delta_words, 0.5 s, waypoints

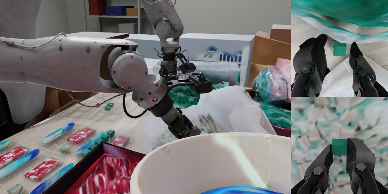R 111 307 547, 63 77 15, 22 1 -98, 19. L 101 332 1075, 0 100 0, -77 0 -64, 28. Camera 352, 0 34 94, 100 1 0

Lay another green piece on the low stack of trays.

R down 4 tipaway 0 close 19 L near 1 tipaway 0 open 1
